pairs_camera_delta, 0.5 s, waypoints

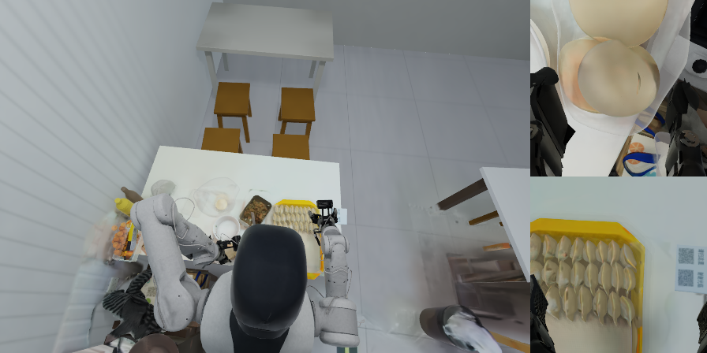R 280 171 1208, -2 -46 89, 100 -3 0, 120. L -190 384 1222, 29 30 91, 25 89 -38, 74. Camera 1364, 2 -46 -89

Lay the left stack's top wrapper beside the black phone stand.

L: position x=+0 y=+12 z=+21 rotation rx=-1.2 ry=+0.8 rz=-0.3 grip=+1
